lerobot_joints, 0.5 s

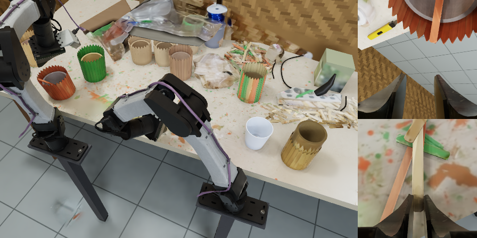R joints 80 123 81 -72 57 118, 177 -14 47, 79 -37 -50, -42 -91 1, 10. L joints 22 81 73 -72 -13 63, 210 470 187, 8 28 -96, -63 -73 -27, 28. Camera -362 -270 852, 58 21 -79, 34 -94 0
{"right_j1.pos": 80.3, "right_j2.pos": 123.3, "right_j3.pos": 80.8, "right_j4.pos": -72.2, "right_j5.pos": 56.9, "right_j6.pos": 118.4, "right_grip.pos": 11, "left_j1.pos": 22.0, "left_j2.pos": 80.8, "left_j3.pos": 72.8, "left_j4.pos": -71.6, "left_j5.pos": -13.1, "left_j6.pos": 63.0, "left_grip.pos": 32}

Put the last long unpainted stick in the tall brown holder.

{"right_j1.pos": 80.4, "right_j2.pos": 120.4, "right_j3.pos": 80.8, "right_j4.pos": -74.8, "right_j5.pos": 58.1, "right_j6.pos": 119.1, "right_grip.pos": 0, "left_j1.pos": 22.0, "left_j2.pos": 80.8, "left_j3.pos": 72.8, "left_j4.pos": -71.6, "left_j5.pos": -13.1, "left_j6.pos": 63.0, "left_grip.pos": 32}
